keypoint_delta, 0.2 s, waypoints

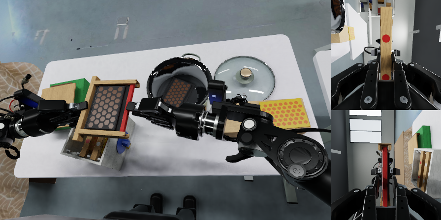R -145 397 183, -95 8 31, 8 100 -1, 29. L -281 408 201, 98 -8 17, -8 -100 1, 21. Camera 726, -16 90 40, 98 18 0

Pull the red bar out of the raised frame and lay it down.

R491500501502529500497472500 L500500500502520500499479500
